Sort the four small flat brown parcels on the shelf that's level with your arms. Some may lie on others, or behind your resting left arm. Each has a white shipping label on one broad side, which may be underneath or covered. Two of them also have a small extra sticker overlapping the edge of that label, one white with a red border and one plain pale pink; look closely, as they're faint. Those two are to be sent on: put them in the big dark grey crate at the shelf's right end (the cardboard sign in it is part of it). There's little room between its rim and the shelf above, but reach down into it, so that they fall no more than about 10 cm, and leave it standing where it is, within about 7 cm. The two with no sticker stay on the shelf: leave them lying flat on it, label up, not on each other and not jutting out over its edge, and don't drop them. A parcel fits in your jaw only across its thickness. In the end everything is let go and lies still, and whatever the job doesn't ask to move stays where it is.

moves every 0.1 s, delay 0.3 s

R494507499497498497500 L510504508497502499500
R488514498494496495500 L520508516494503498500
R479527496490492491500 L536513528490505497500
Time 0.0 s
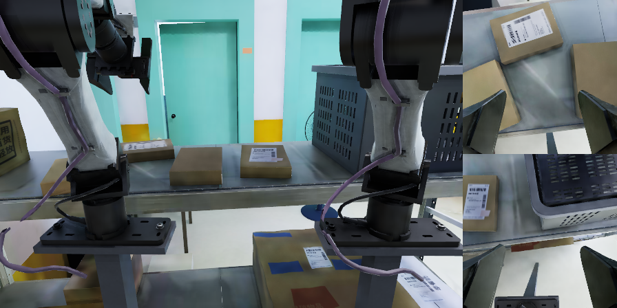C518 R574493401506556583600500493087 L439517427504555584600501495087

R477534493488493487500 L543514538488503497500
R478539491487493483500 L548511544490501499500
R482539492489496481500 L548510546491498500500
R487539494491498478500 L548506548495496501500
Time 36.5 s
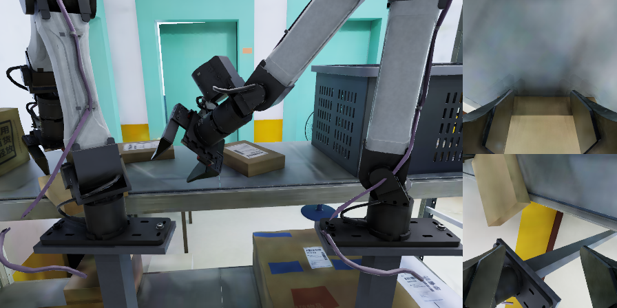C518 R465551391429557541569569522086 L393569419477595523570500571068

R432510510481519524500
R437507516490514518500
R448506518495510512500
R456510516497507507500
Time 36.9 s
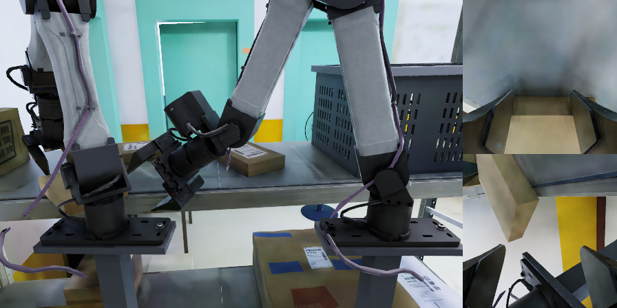C518 R449561388426555540554583485086 L393569419477595523570500571068

R464516511498505503500
R468520509498504501500
R481522505498503499500
R493523503498503497500
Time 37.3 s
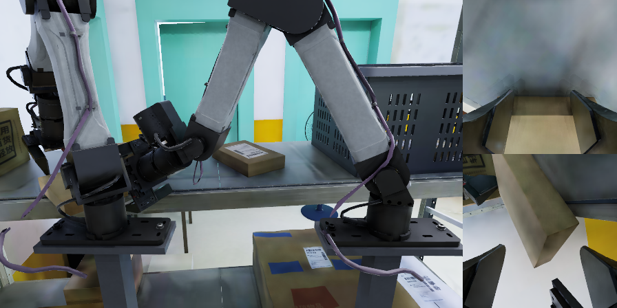C518 R432560393423547543541588477086 L393569419477595523570500571068

R500520503498503497500
R500519503498503497500
R500519502498503497500
R500519502498503497500
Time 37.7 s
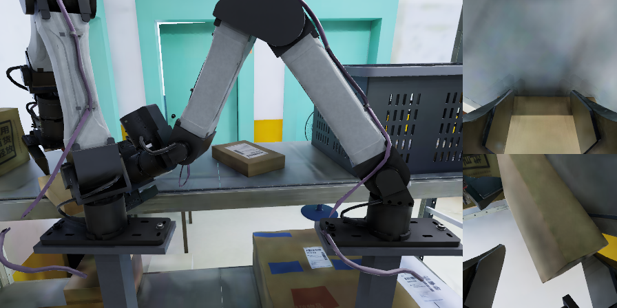C518 R426561394422545543539589477086 L393569419477595523570500571068

R502518502498503497500
R504518501498502496500
R504518501498502496500
R504518501498502496500
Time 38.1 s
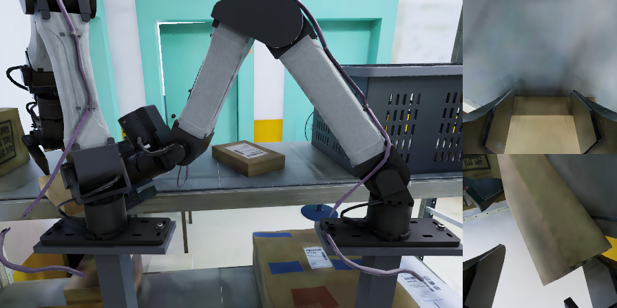C518 R425561394422544544538590477086 L393569419477595523570500571068

R504517501498501497500
R504517500498501497500
R504517500498500497500
R499510500498500497500
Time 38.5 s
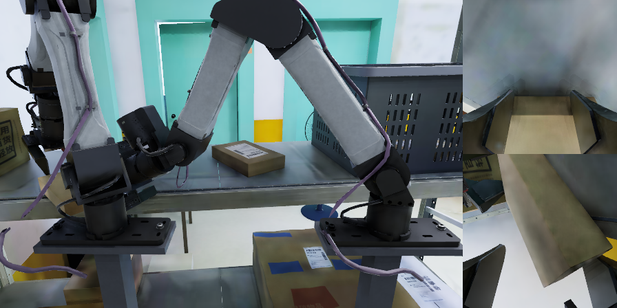C518 R425561394423544545538590477086 L393569419477595523570500571068

R493503500498500498500
R493496500498500498460 L497485503
R496487500499500499460 L494470506
R496476501500500501460 L490445504504498503500
R495467501501500502460 L487426500509496508500
R495464502500500501460 L475428494516490517500
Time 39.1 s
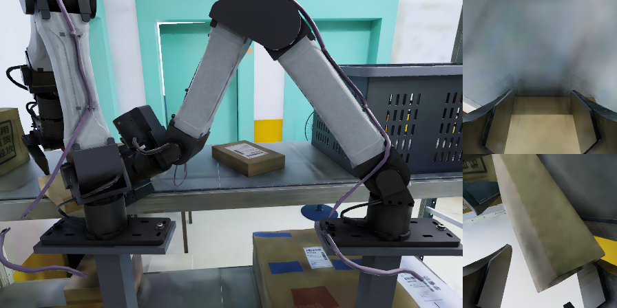C518 R424562394424547545540588475061 L393568419477595523570500571068

R497468502500499498460 L463438493521486524500
R496475503500499497463 L457466497517484523500
R496479504500499497465 L453487503513484520500
R500472504500499497466 L460495511509488515500
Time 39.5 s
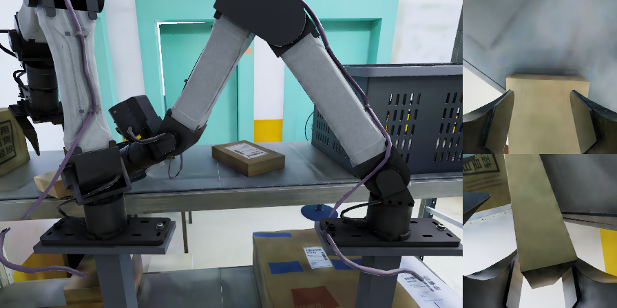C518 R421555395423544546536590475037 L389548418467589531567499574068

R504463502500499496467 L469494512507492512500
R519456513509495489468 L477494512505494509500
R531450526518491484469 L481497510504496507500
R542452535528488478490 L484498509503496505500
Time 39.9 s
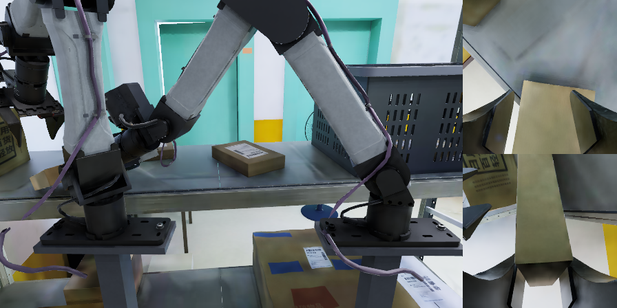C518 R419550396423545546537589475032 L382544415452581534558500581068

R545454537535486476490 L485499509503497505500
R544459528539483473490 L487498508503497504500
R543465521542482471490 L489496507503498504500
R545471517543482469490 L493495505503499503500
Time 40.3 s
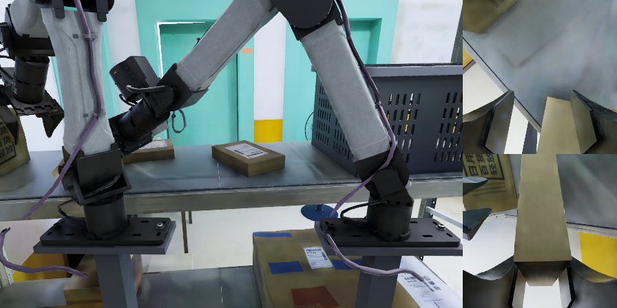C518 R427542404430552549554584490031 L380543416448579534556501583068

R548475518544483467490 L496496504
R550477518545485466490 L498498502
R550475521545486466490
R550473520545487466490
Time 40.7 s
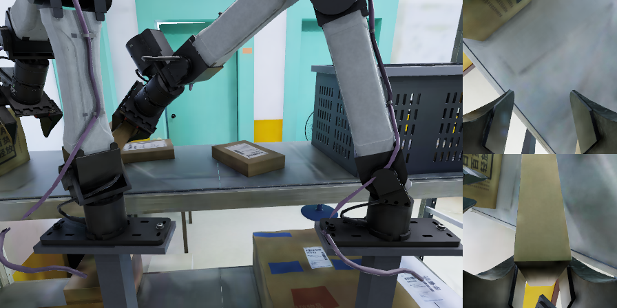C518 R437535408434551556573563528031 L377543418445576535554501584068

R548469520545487466490
R547467518545488465490
R544464517545488466490
R542461517545488466490
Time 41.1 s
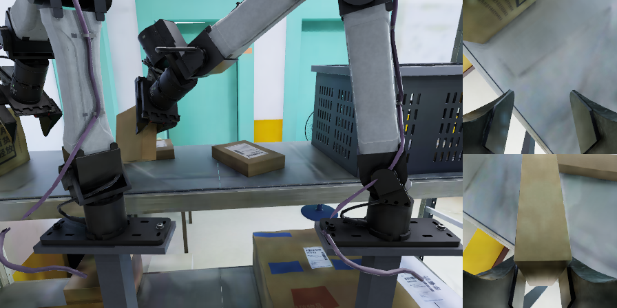C518 R450535411442549565580518558031 L377543418445575535554500584068

R540458514544488467490
R538456512544489467490
R537455511543489467490
R536454510542490466490
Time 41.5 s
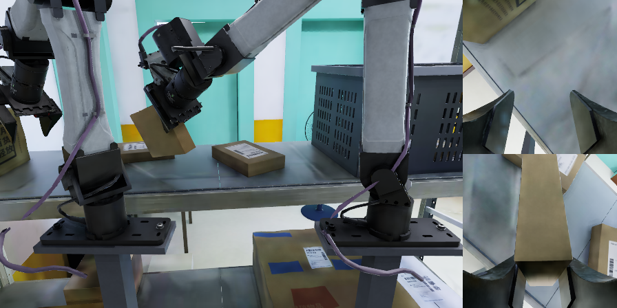C518 R464535414450545574566465566031 L377543418445575535554500584068

R536454509541491465490
R534454507540493466490
R533455506538494467490
R528459504533495473490
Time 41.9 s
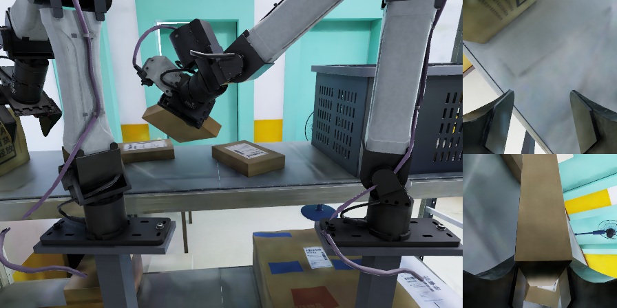C518 R476532416455536581535423553031 L377543418445576535554500584068

R523461503528496479490
R515465503520498489490
R510469503514500497490
R508473502510501502490
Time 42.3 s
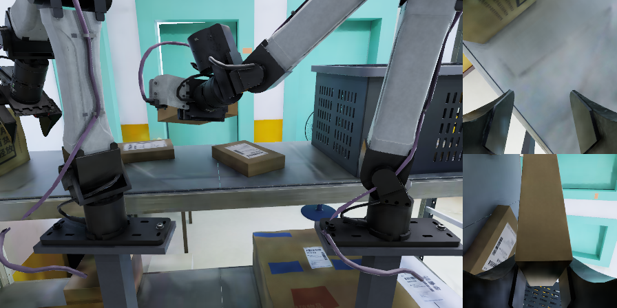C518 R485528418458527587498404529031 L376543418445576535554500584068

R508477501507501504490
R508478501506501505490
R508479501506501505490
R506482500505501505490
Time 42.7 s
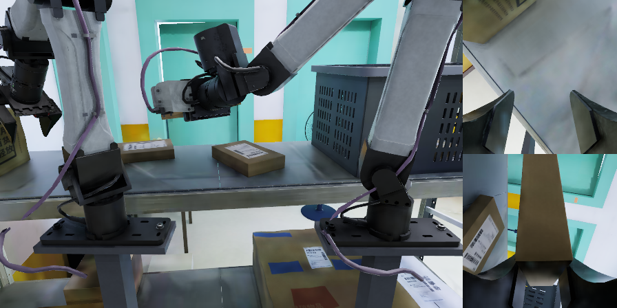C518 R487525419458523588487403520031 L376543418445576535554500584068

R503488500503501504490
R501496500
hold
hold
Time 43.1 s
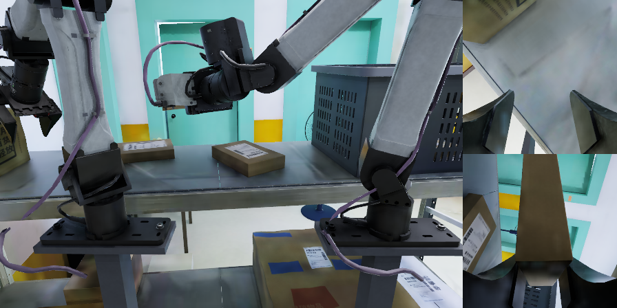C518 R488520418458518589491402515031 L376543418445576535554500584068

hold
hold
R512494505501503500490
R524488510502507500490
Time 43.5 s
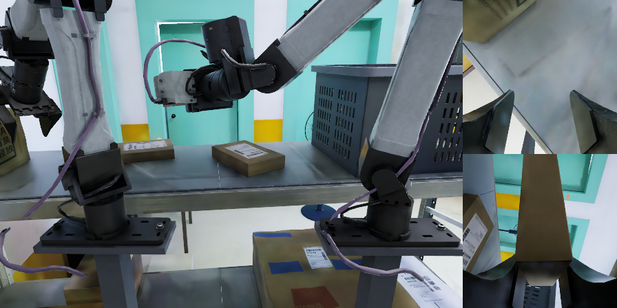C518 R489519419458516589492401514031 L376543418445576535554500584068

R544476518505514500490
R558468524506519499490
R567467525506522497490
R570470524505522495490
R569473521504522493490
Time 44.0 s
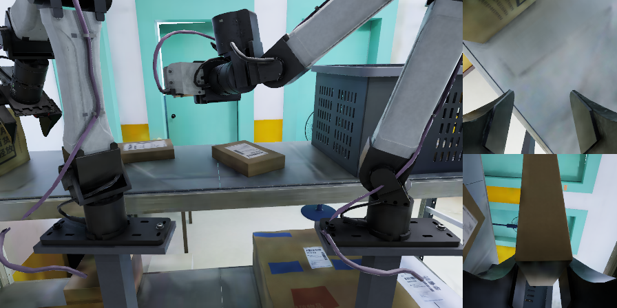C518 R496513422465511593497401511031 L377543418445576535554500584068

R567474520503522492490
R566473519502522492490
R566470519502521493490
R566466518502521494490
